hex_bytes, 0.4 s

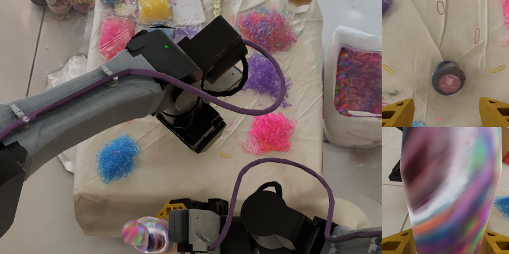R -49 793 92, -95 32 3, 1 -7 100, 47. L -14 796 267, 10 99 7, 72 -2 -70, 56. Camera 1080, -1 95 31, 100 1 0

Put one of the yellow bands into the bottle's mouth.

800800800800800800F646D87A07AF7E97F02309B2
